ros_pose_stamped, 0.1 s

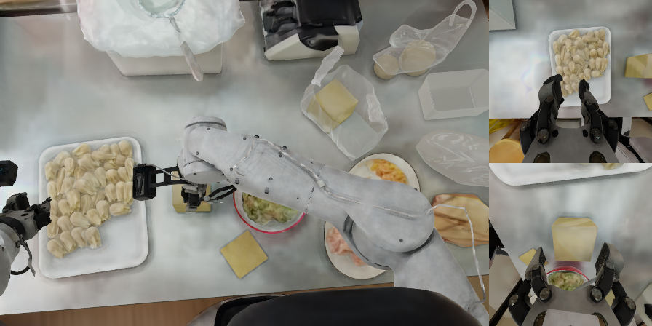R 427 142 96, 0 25 -97, 100 0 -1, 99. L 388 430 192, 58 0 -82, 0 -100 0, 29. Camera 191 38 1005, 30 -2 -95, -8 -100 0
right_pose: {position: {x: 0.4269, y: 0.1422, z: 0.0960}, orientation: {x: -0.703, y: -0.700, z: -0.088, w: 0.092}}
right_gripper: {position: 0.0994}
left_pose: {position: {x: 0.3885, y: 0.4301, z: 0.1922}, orientation: {x: 0.953, y: -0.002, z: 0.302, w: 0.000}}
left_gripper: {position: 0.0286}

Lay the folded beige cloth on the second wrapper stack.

right_pose: {position: {x: 0.4222, y: 0.1190, z: 0.1249}, orientation: {x: -0.705, y: -0.698, z: -0.095, w: 0.086}}
right_gripper: {position: 0.1000}
left_pose: {position: {x: 0.3883, y: 0.4301, z: 0.1921}, orientation: {x: 0.953, y: -0.002, z: 0.302, w: 0.001}}
left_gripper: {position: 0.0292}
